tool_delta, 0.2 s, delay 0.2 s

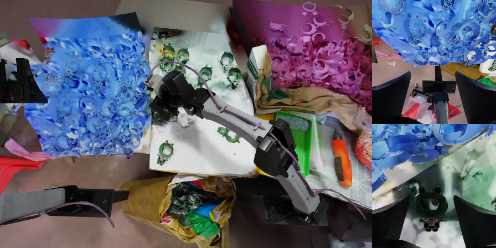R -97 642 315, -68 66 31, 43 2 90, 86. L -430 394 216, 0 90 44, 100 0 -1, 87. Camera 705, 0 94 34, 100 0 0

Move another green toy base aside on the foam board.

R495499501500499499501 L500500500500500500500
